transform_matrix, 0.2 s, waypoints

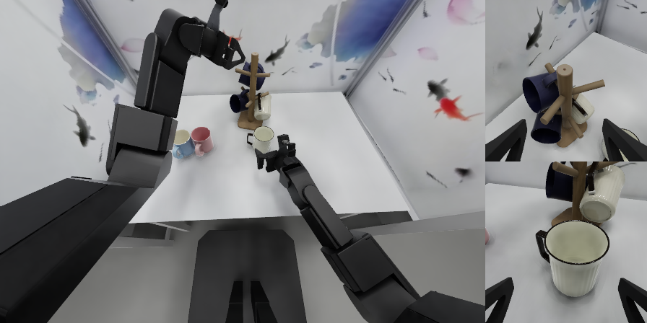R 540 -79 99, 89 34 -32, 35 -94 -2, 99. L 713 46 337, 57 -65 -51, -75 -66 -1, 69. Base. Camera 217 23 553, 50 0 -87, -1 -100 0
right matrix: 0.305 0.348 0.886 0.540 0.096 -0.937 0.335 -0.079 0.948 -0.018 -0.319 0.099; gripper: 0.099
left matrix: 0.327 -0.751 0.573 0.713 -0.385 -0.660 -0.645 0.046 0.863 -0.009 -0.505 0.337; gripper: 0.069
base: 0.000 0.000 0.000

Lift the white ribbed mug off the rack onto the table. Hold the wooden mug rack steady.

right matrix: 0.301 0.349 0.887 0.539 0.094 -0.937 0.337 -0.078 0.949 -0.018 -0.314 0.102; gripper: 0.100
left matrix: 0.327 -0.751 0.573 0.712 -0.385 -0.660 -0.645 0.048 0.863 -0.010 -0.505 0.338; gripper: 0.070
